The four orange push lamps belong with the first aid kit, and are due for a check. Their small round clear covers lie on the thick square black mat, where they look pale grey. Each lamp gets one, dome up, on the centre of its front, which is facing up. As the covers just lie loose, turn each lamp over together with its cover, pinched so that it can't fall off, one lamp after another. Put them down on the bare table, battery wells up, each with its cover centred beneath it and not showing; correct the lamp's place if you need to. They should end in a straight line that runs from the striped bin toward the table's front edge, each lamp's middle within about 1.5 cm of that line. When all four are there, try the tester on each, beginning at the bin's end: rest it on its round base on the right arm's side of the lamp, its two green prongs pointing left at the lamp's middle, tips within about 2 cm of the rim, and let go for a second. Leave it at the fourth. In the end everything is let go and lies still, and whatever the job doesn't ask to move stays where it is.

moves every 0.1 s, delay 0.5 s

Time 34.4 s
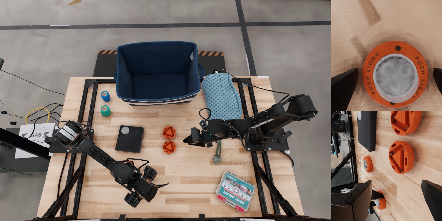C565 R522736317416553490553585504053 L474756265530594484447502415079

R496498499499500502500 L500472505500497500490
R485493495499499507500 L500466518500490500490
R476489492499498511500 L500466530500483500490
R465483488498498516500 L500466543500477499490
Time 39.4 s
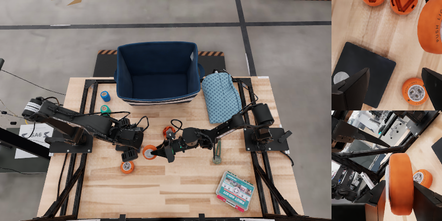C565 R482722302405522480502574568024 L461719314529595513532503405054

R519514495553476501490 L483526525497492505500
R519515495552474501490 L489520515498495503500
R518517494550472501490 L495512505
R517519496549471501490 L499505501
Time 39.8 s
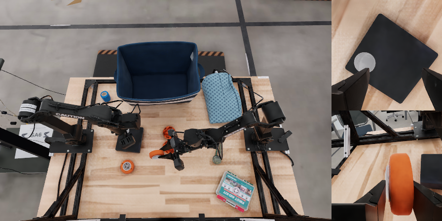C565 R489725300410538480481507598024 L450733330515598511549502413054

R514520497546470501490
R511522497543471501490
R507523498532478501490
R504525499522485501490
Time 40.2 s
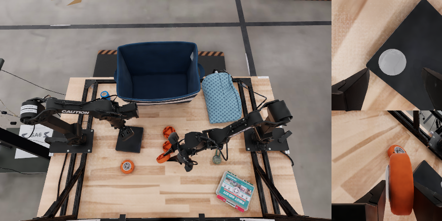C565 R497731297417552480449445566023 L444742340508599509558503419054

R503523501510494500490
R502521500503498500490
R500513500
R500507501
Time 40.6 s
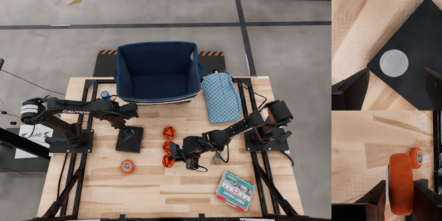C565 R502739296425563482436423500023 L444743340508599509558503419054

R501503500
hold
hold
hold
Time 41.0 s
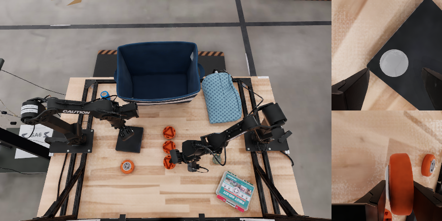C565 R503747296426565483437424484023 L444743340508599509558503419054

R500504499 L500504500
R501509498 L500508500
R501509499 L500516500
R500506500 L501520499
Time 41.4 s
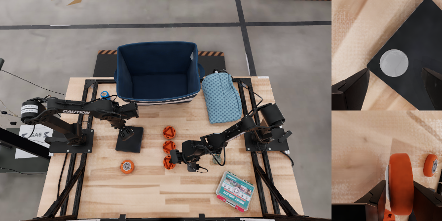C565 R503748296426565483437424484023 L444743340508599509558503419054

R500502500 L500519499
L500515500
R501501501501500499514 L500509500500500500476
R500501501501500499507 L499506499500500501476
R501501501 L500502500501500500485
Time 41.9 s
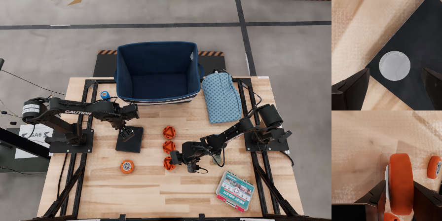C565 R503750295426565483437424484023 L444747340508599509558503419054

L500501500500500500492
R505504501502500492523 L499497500500500501492
R509505502505500484524 L499492500500500501492
R523502507504500488515 L501486493500505500490
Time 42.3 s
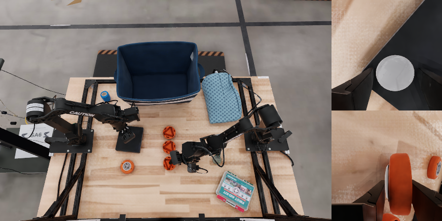C565 R503751295426566483437424484029 L444752339508599509558502418043

R535499510501500495500 L502481486500509500490
R536483510498500505500 L504485470500519500490
R533470508497500511500 L505490459500527500490
R521461506495500519500 L505495451501532500490
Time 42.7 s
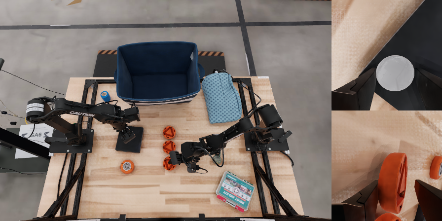C565 R504752296431570484432429482045 L444752339508599509558503418040

R512458503493500525500 L507495449501534499490
R505473501495500517500 L506497448500535500490
R502491500498500506500 L506497449500534500490
L506498450500532500490
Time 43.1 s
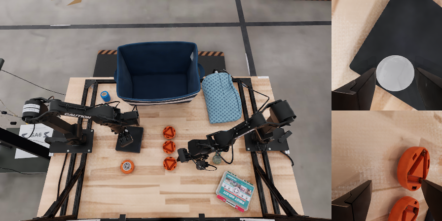C565 R517748299433573485429432481053 L445746331509599508542503409040

L505499453501531500490
L503502466501522500490
L503503477500514500490
L501504491500506500490
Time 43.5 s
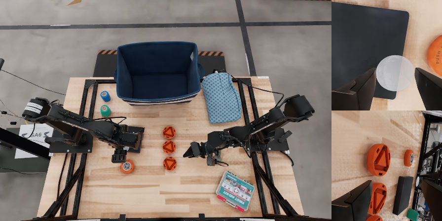C565 R520735300417552480449415487053 L447745311512599503496503400040

L501502497
hold
hold
hold
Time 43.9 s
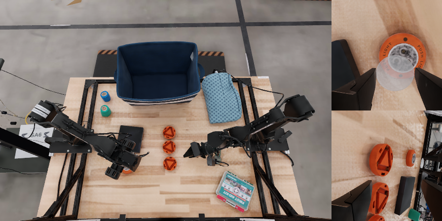C565 R521735300417553481449415487053 L448745295511599499460504409040

hold
L500504500
L499508499
L499513498
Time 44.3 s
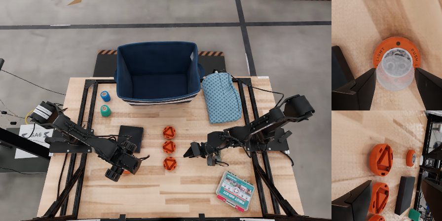C565 R521735300417553481449415487053 L449746293511599498457503410040

L499516497
L499513498500500501540
L499508499500500500540
L499504500500500500531
L500502500500500500511
L500501500499500498500
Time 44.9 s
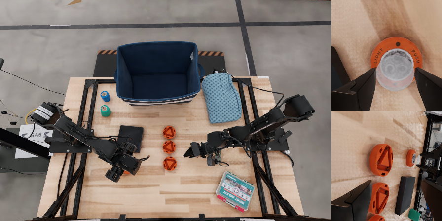C565 R521735300417553481449415487053 L448750293511599498457503410040

L501502499498500496500
L502506499494500489500
L502509500492500484500
L502508499492500484500
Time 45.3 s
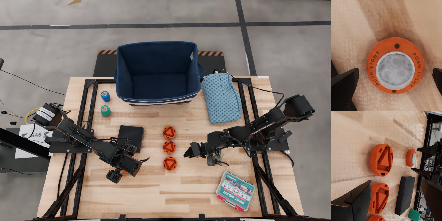C565 R521735300417553481449415487053 L448752293511599498457503410078

L502506499493500486500
L501504499496500492478
L500501500498500497478
L501497499499500499486
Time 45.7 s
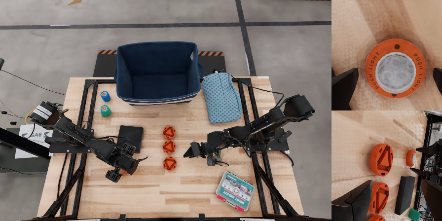C565 R521735300417553481449415487053 L448754292521598493457503410079

L500495500500500500490
R496497501500500502500 L501483501500499500490
R491495502500500504500 L503473502500497500490
R478488503498502510500 L513465506500491499490
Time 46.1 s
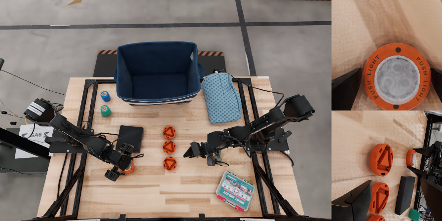C565 R521735300417553481449415487053 L449757292536592485457503410069

R469484504497503514500 L521462509500485500490
R462480506496503518500 L531460514500478500490
R458478506496504519500 L537460517500473500490
R457477506495504520500 L539461519500472499490
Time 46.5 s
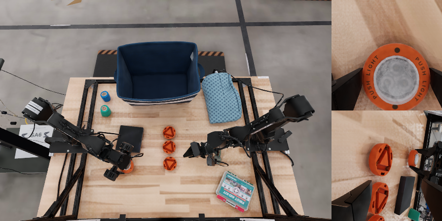C565 R520735300417552481450415487053 L449752292536592486458502409067

R458477505495503520500 L539462518500472499490
R465481506496503516500 L530470514500478500490
R472485504497503513500 L522477511500484500490
R484492503499502507500 L511489505500492500490
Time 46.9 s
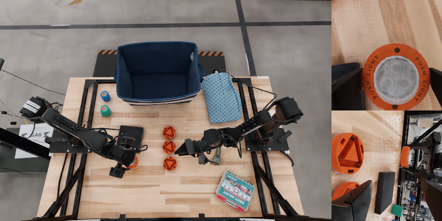C565 R507729302407534483467406493053 L459738296539592495480503402067

R493498502 L504497502
R498499500
hold
hold
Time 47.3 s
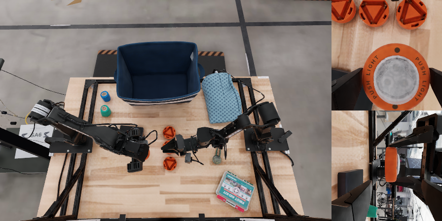C565 R491721305401509486491400498053 L473724303539592509515504401067

hold
hold
R495500500
R490501500
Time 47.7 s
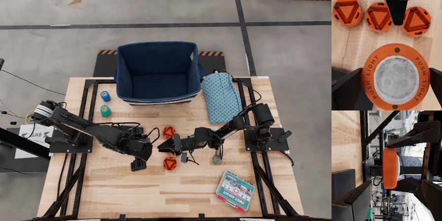C565 R488720305401505487495400499053 L474723304538592511519504402067

R480501500
R474502500
R473501499
R477502497
R484501497499500500460
R491500498500500500460
R496500499500500500473
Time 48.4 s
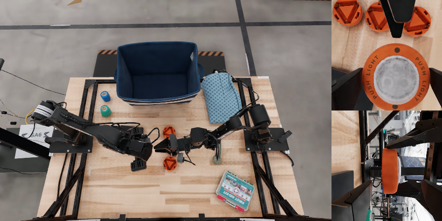C565 R483720305401505487496400499053 L474723304538592511519504402067

R499499499500500501490
R499500500500500500490
R500500500500500500490
R499498501 L500500500500499500514
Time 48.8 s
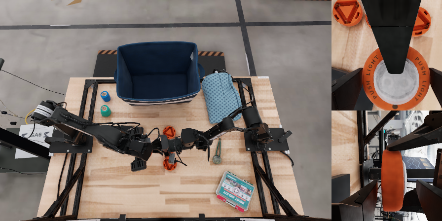C565 R475721305401505487495400499033 L474723304538592511519504402067

L500498500500500500513
R501500500498500499490 L495489500500500500510
R502500498496500498490 L489480498
R506501494483499493490 L480474498499504499500
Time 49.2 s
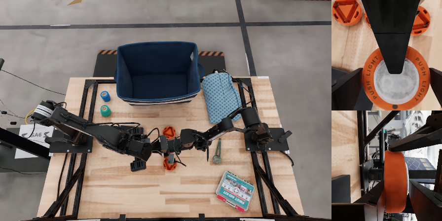C565 R474721304401505487495400499024 L474723303538592511519504402067

R510501490471499488490 L472474501499507498500
R515503483458500482490 L462487504500515496500
R518504482451501479490 L455499508500521494500
R519507479448503477490 L454509509499524493500
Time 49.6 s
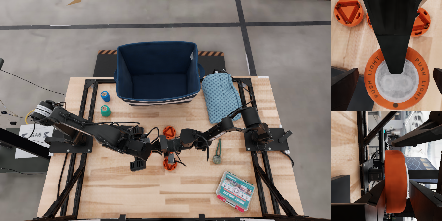C565 R474721304401505487495400500024 L473720304538592511519504402079

R519507480449506476490 L456510508499524493500
R520510479450508474490 L468508506500517496500
R520510481450510474490 L480505503500511497500
R519512480451513473490 L491502502499504499500
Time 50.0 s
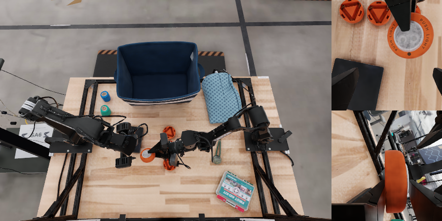C565 R479721299403517484478412543024 L461712305544590505505503400079

R520513480452515472490 L496502501
R520514480454518472490
R520516480454520471490
R518517481456522471490
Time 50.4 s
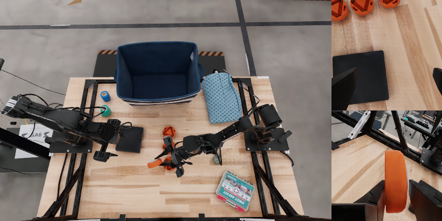C565 R487724291409534477466472590024 L447715308550586490477502403079

R517519483457525471490
R513520486462526473490
R511522489465526474490
R507523493476518482490
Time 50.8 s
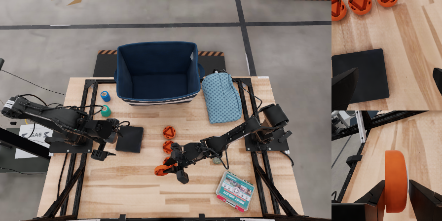C565 R495730283419550471493542590024 L445715308551586488475502403079

R504525497485512488490
R502523499494505495490
R501519499
R500511500
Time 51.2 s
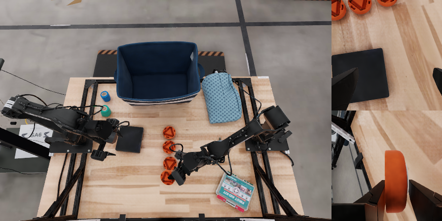C565 R501737277428562467544576548024 L445715308550586488475502403079

R500505501
hold
hold
hold
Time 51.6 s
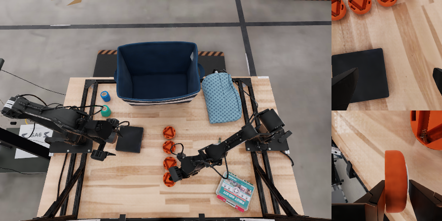C565 R503746276432566467561575526024 L445715308550586488475502403079

hold
hold
hold
R500505499
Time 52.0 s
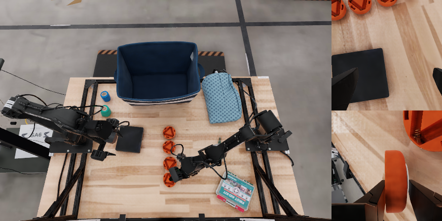C565 R503748276432565467560576526024 L445715308550586488475502403079

R501510498
R501509498
R500505499
R500503500
hold
R501502500501500499514
R501502500500500499506
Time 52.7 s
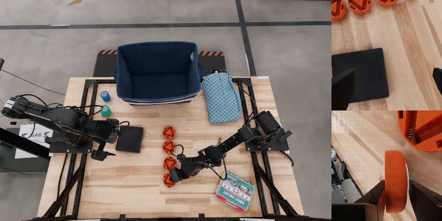C565 R503751275432566467560575526024 L445715308550586488475502403079

hold
hold
hold
hold
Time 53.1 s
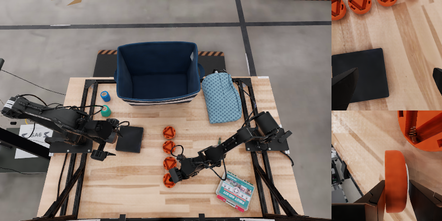C565 R503751275432565467560576526025 L445715308550586488475502403079

R499498499
hold
hold
R504502502504500492524
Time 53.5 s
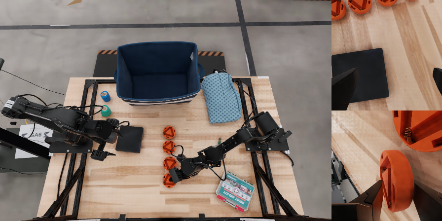C565 R503752275432566467561575526030 L445715308550586488475502403079

R508505504508500484524
R522503510506500488515
R534500515502500496500
R535484516497500505500
R530469514495500511500
R520460509492499519500
